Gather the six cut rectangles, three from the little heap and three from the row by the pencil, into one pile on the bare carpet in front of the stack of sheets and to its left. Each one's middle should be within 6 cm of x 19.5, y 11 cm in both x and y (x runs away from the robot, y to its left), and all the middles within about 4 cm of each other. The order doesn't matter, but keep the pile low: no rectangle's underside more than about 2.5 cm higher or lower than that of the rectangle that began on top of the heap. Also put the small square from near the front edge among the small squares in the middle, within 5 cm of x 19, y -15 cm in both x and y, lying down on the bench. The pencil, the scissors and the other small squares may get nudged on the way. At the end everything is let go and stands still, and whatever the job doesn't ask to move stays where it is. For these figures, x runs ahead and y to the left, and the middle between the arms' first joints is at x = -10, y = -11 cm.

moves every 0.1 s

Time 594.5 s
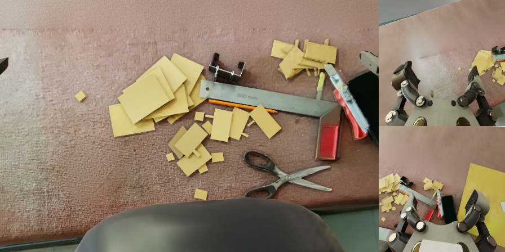C578 R585675321477559577596500528121e609686212 L414666318518555581597502476121e397682205

R493504495498497498460
R486508490495493495460
R478512485494491493460e523481492
R475513483494491493460e526476490
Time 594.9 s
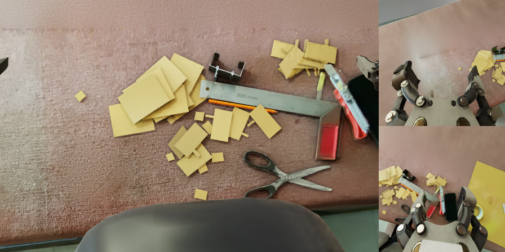C578 R579678317474565571593496537072e613683211 L414666318518555581597502476121e397682205

R475516480493491492460
R474516480494491493463
R473515480494491494478e519477497
R474516480494491494491e523471500
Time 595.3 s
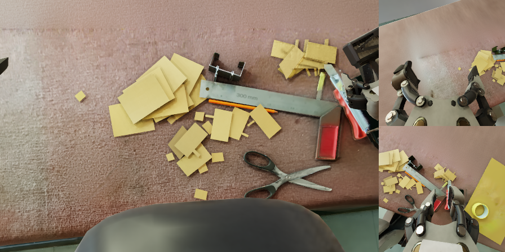C578 R569684309472573562587492548029e619676210 L414666318518555581597502476121e397682205

R477517480494491492500
R474516480494491493500
R473514481494491493500e513477514
R474513482494491493500e513475517
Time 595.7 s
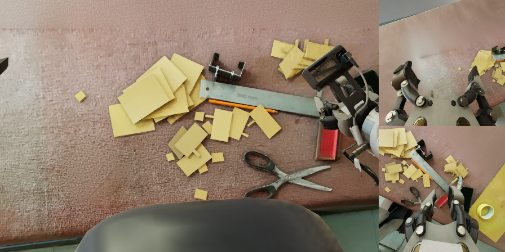C578 R559691301472581552580489559028e624669214 L414666318518555581597502476121e397682205

R477514482494491492500
R475513482494491493500
R472512482495491495500e496498522
R471512482495491495500e496497523
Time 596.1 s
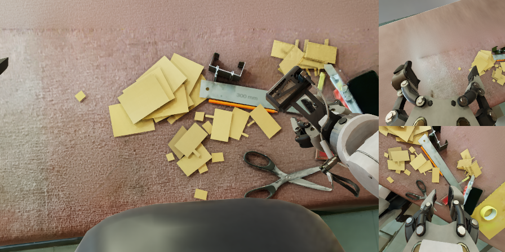C578 R550696294474587543572488568028e624666221 L414666318518555581597502476121e397682205

R474513482495491494500
R472512482495491494500
R470513481494490495500
R472512482495490494500
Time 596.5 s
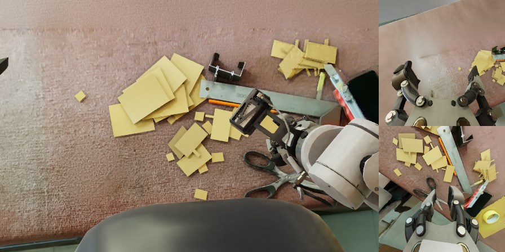C578 R539703285478593531561488579028e620665232 L414666318518555581597502476121e397682205

R475513483495491494500
R475513483495491494500
R474513484494491493500e484479539
R474513483494491493500e480479540
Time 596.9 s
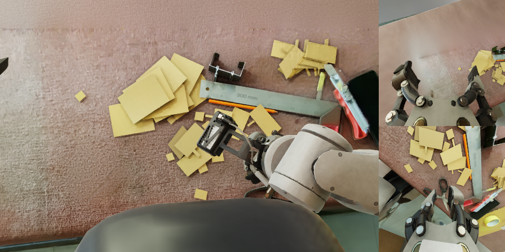C578 R529709277483597520550491586028e615659246 L414666318518555581597502476121e397682205

R474512485496491494500
R474512484495491494500
R473514482494491494500e469487534
R473513483495490494500
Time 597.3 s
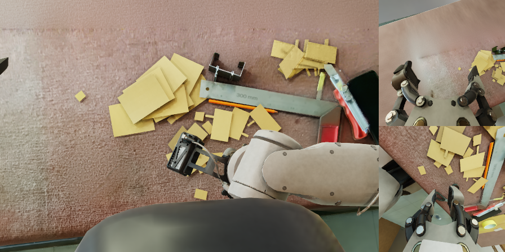C578 R519714270490599510539494592028e604654259 L414666318518555581597502476121e397682205

R484507491498494496500
R485507490497495496500e479489517
R485509489496495496500e477486519
R484508491498494496500
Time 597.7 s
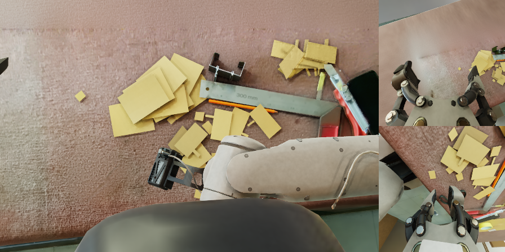C578 R513718265495600505531497595028e595651266 L414666318518555581597502476121e397682205

R491505496499497498500
R492504495498497498500
R492505494498497498500e485484511
R491505493498497498500e484479512
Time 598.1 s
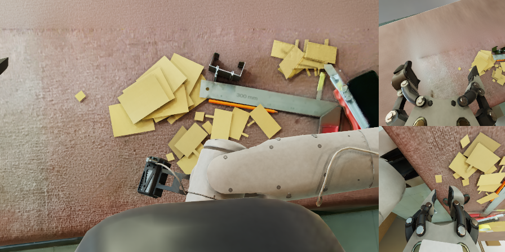C578 R510719262496600501527500596028e590649268 L414666318518555581597502476121e397682205

R495503499500498498500
R495503499500498498500
R495503497e489486507
R496503496499498499500e488481508
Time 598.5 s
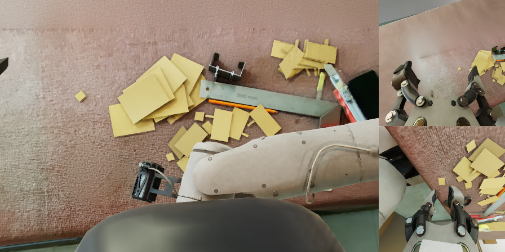C578 R507721261499600500525500597028e585644272 L414666318518555581597502476121e397682205

R497502500
R497502500500499498500
R498501499e492491504
Re496491503
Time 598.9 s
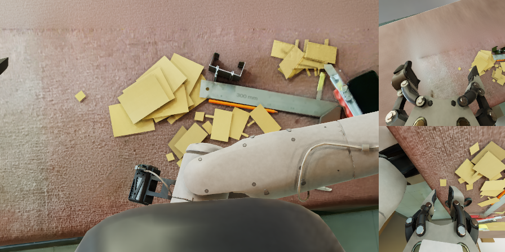C578 R506721260500600499523501597028e582641273 L414666318518555581597502476121e397682205

R500500502
hold
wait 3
R500507500
R500513500
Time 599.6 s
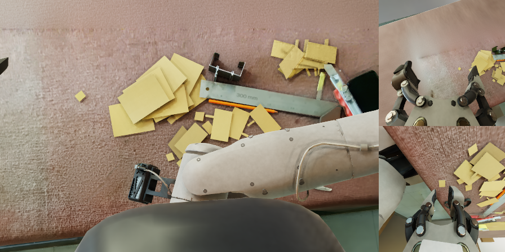C578 R506723261500600500524500597028e581640273 L414666318518555581597502476121e397682205

R501514499
R500512499e494492502
R500509499e494489503
R501506502
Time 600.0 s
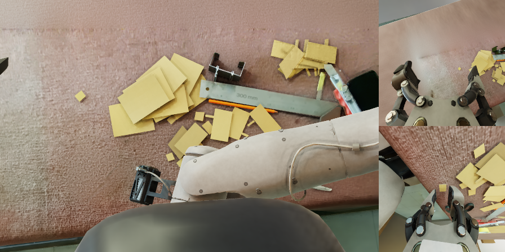C578 R506727260500600500523500597028e579639274 L414666318518555581597502476121e397682205

R500504501
R500505500
R500506499
R500507499e496495501
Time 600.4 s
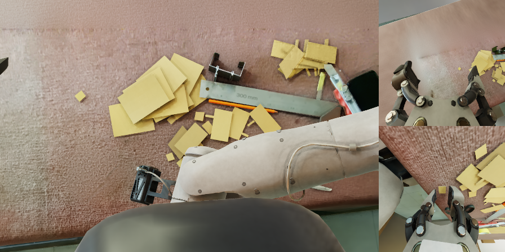C578 R506729260500600500524500597028e579639274 L414666318518555581597502476121e397682205

R500505500e496493502
R501502501
hold
hold
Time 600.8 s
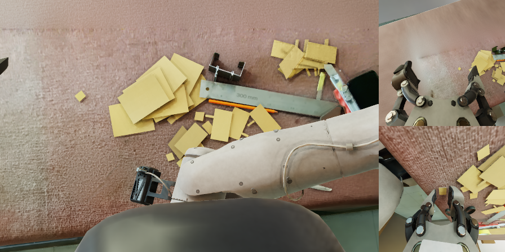C578 R506730260500600500523500597028e578638274 L414666318518555581597502476121e397682205

hold
R501501500
R501503500
R501502500
R501502500
R501502500
R501502501
R501502501
R501502500
R501502500
R501502500
R501502501
R501502501
R501502500
R501502500
R501502500
R501502500
R501501501
R501501501500500500484
R501501500500500500484
R501501501500500500489
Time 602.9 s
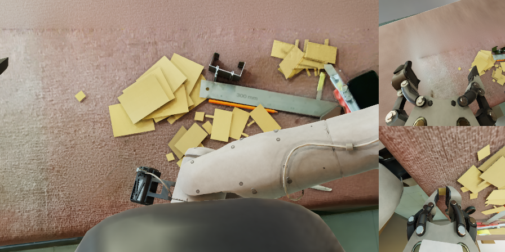C578 R506730260500600500523500597016e578638274 L414666318518555581597502476121e397682205

R500500500
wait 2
R501488504500500500507
R503477508
R501482507
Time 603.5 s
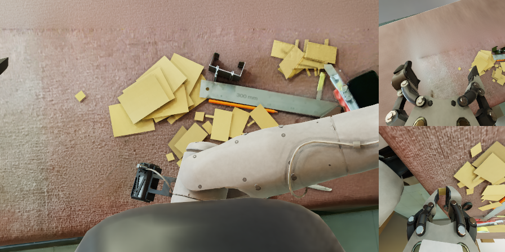C578 R507726262501600500523500597016e579636274 L414666318518555581597502476121e397682205

R500493503
hold
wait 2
R508500507500508500500
R516501514500516500500
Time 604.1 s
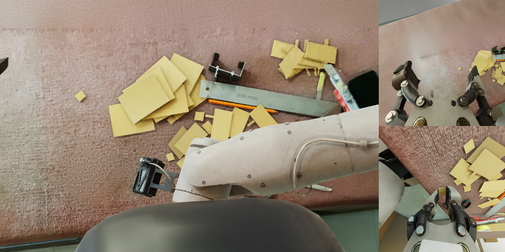C578 R509725264501600500530500595016e581635274 L414666318518555581597502476121e397682205

R520506518500519500500
R519510518500519501500
R512507511500512500500
R506507504500505500500
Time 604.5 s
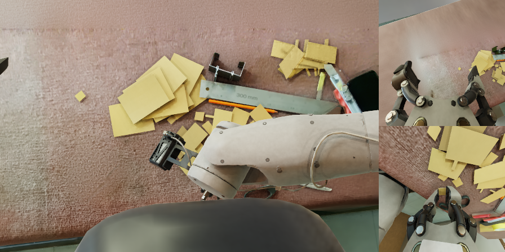C578 R514727269500600500549500587016e588637272 L414666318518555581597502476121e397682205

R501508501
R501507501500500500526
R501504501500500500526
R505486506500500500517
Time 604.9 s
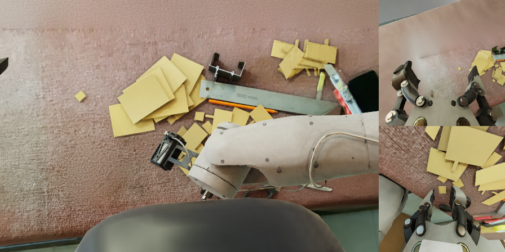C578 R514729269500600500549500587037e588638271 L414666318518555581597502476121e397682205

R510469510
R506474511
R502490506
hold
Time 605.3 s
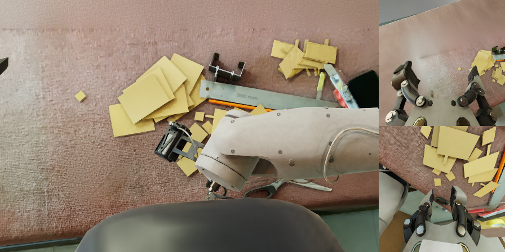C578 R517721272500600500549500587040e592633270 L414666318518555581597502476121e397682205

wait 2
R506500506500504499500
R512500512500507499500
R518500520501509499500
R522500523501510500500
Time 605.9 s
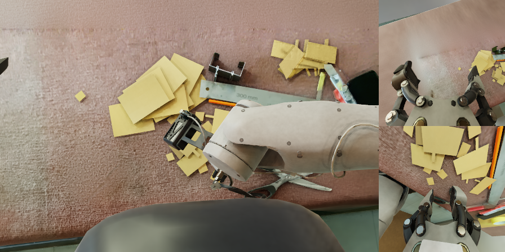C578 R522721277501600500556499583040e595632269 L414666318518555581597502476121e397682205

R523500524501510500500
R524501524501510499500e513493493
R523501524501510499500e510493494
R524500525501509499500
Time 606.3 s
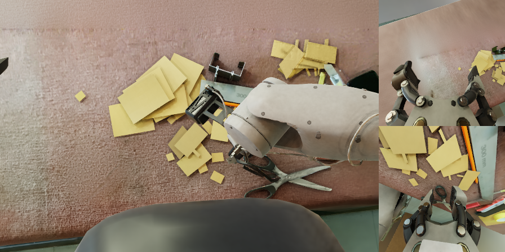C578 R530721286502600501566498575040e600631266 L414666318518555581597502476121e397682205

R522500523501508499500
R519500519501508499500
R515501515501506500500
R509501509500504500500
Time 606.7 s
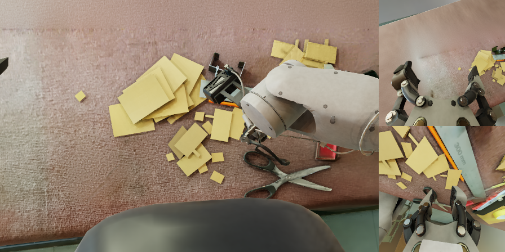C578 R536721293502600502573497568040e603630264 L414666318518555581597502476121e397682205

R507500507500503500500
R507500507500503499500
R508500508500503499500
R507501507501503500500
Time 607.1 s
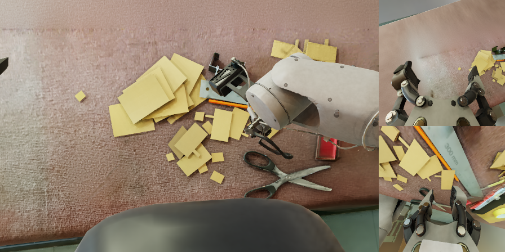C578 R539721295503600502575497566040e604630264 L414666318518555581597502476121e397682205

R506501506
R505501505500502500500e499493500
R505500506500502500500e498493501
R506499507501502499500
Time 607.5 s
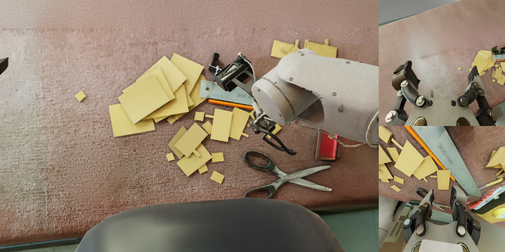C578 R541721297503600502577497564040e604629263 L414666318518555581597502476121e397682205

R504500505
R502501502
hold
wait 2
R499513501
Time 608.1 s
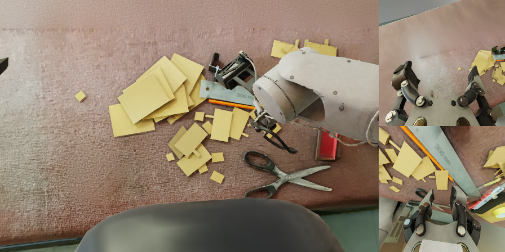C578 R541722298503600503577496563040e604629264 L414666318518555581597502476121e397682205

R497524501499501501500
R498520498
R499512498
R499509500
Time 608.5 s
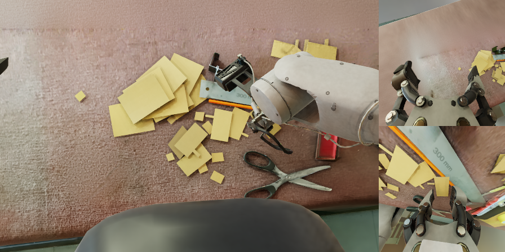C578 R541728298502600501578497562040e603632264 L414666318518555581597502476121e397682205

R499507500500500500486
R500503499500500500486
R500500500500500500491
R500500500
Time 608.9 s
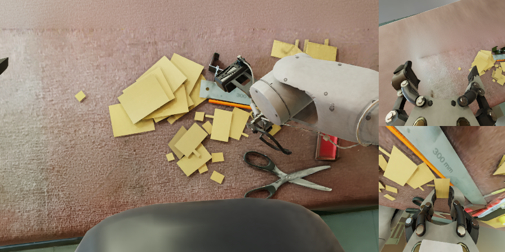C578 R541729298502600501578498562030e603632265 L414666318518555581597502476121e397682205

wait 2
R496482499
R492464498
R492471501
R496489502
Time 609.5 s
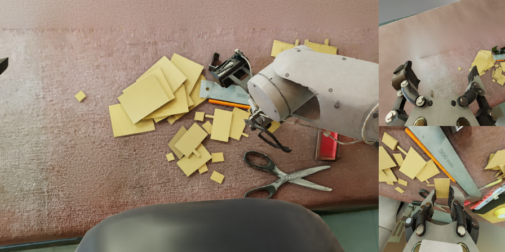C578 R539720298502600502578497562030e603629265 L414666318518555581597502476121e397682205

hold
hold
R488500496500497500495
R475500493501494500508
R466500491501492501500
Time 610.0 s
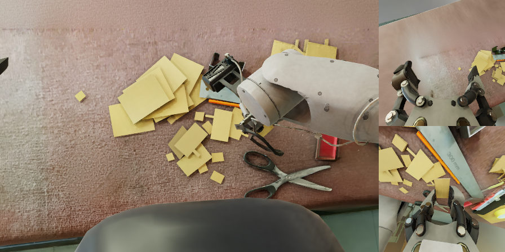C578 R533721296502600502575497566030e599629266 L414666318518555581597502476121e397682205

R464500491500492501500
R464500491500492501500
R464500491501492501500
R464500491501492501500
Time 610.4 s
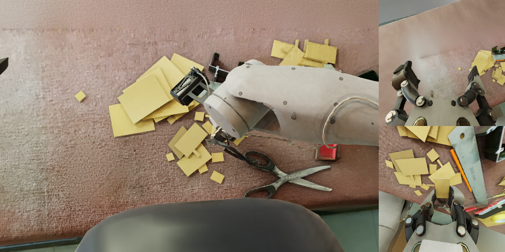C578 R520721292501600503568497573030e590630271 L414666318518555581597502476121e397682205

R464501491501492501500
R464501492501492501500
R464500492500492501500
R464500492500492501500
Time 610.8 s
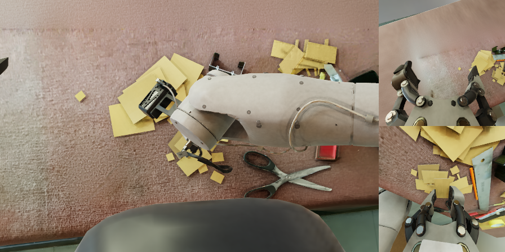C578 R507721289499600504560497580030e580631274 L414666318518555581597502476121e397682205

R465500491501492501500
R465500490501492501500
R464500490500492501500
R464500491500492501500
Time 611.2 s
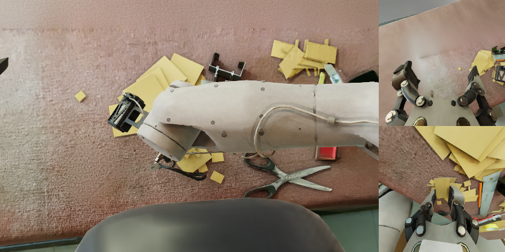C578 R495721286498600504552497585030e570632276 L414666318518555581597502476121e397682205

R464500491501492501500
R464500490501492501500
R464501490500492501500
R464501490500492501500
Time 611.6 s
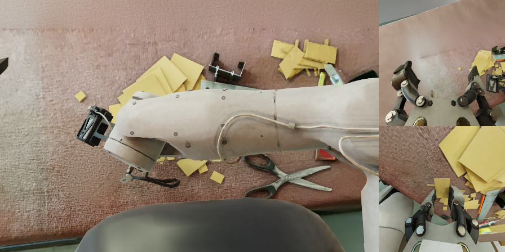C578 R480721282496600505542497591030e557633276 L414666318518555581597502476121e397682205

R464500490501492501500
R464500490501492501500
R464500490500492501500
R464500490500493501500
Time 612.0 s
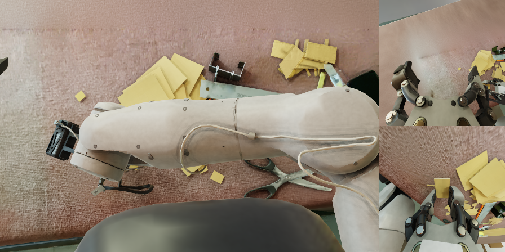C578 R469722278495600505533497594030e547634274 L414666318518555581597502476121e397682205

R464500490501493501500
R465501489501492501500
R465502489500492501500
R469510491500493501500
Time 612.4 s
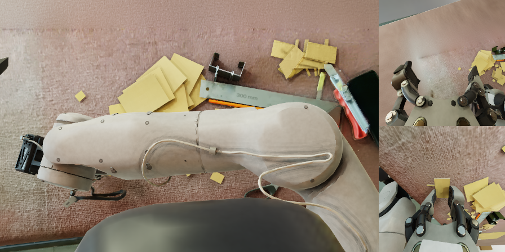C578 R454722274492600505522497598030e534637269 L414666318518555581597502476121e397682205

R473518492501493501500e476520486
R484518494500495501500e486519490
R493514494
R498507499500500500540
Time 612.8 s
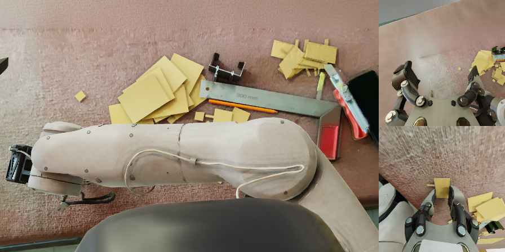C578 R448728273491599505516497599030e529642266 L414666318518555581597502476121e397682205

R500504500500500500540
R506479501500500500530
R513457504500500500511
R508465506e515486509
